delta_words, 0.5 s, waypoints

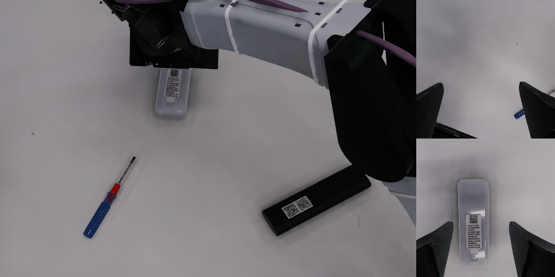R -45 627 544, 7 72 69, 100 -3 -8, 72. L -331 520 364, -26 77 58, 85 -9 51, 92. Camera 696, 0 85 53, 100 0 0

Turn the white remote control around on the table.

R left 13 down 10 near 4 tipaway 0 open 1
